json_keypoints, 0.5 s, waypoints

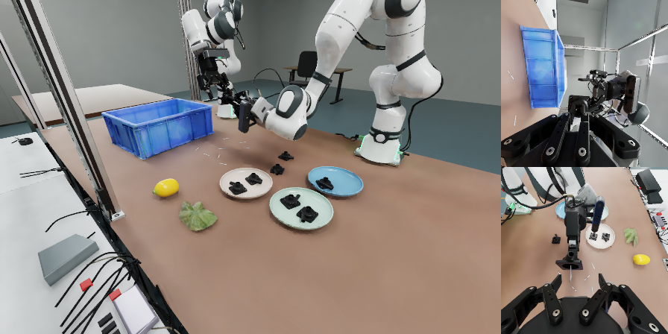R 454 -56 279, 3 46 -89, 100 0 4, 83. L 435 -2 272, -1 -99 17, 1 17 99, 18. Camera 1082 696 479, -64 -59 -49, -67 74 0
{"right": {"points": [450.4, -111.3, 385.6, 402.9, -56.1, 277.3, 505.4, -55.6, 281.1]}, "left": {"points": [435.6, 116.8, 252.2, 435.2, 1.7, 291.1, 434.7, -4.7, 253.9]}}

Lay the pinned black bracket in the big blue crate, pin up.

{"right": {"points": [444.8, -140.7, 382.9, 397.8, -44.5, 308.3, 499.9, -44.6, 314.0]}, "left": {"points": [449.3, 112.5, 248.5, 451.0, 3.9, 300.5, 451.2, -3.3, 281.5]}}
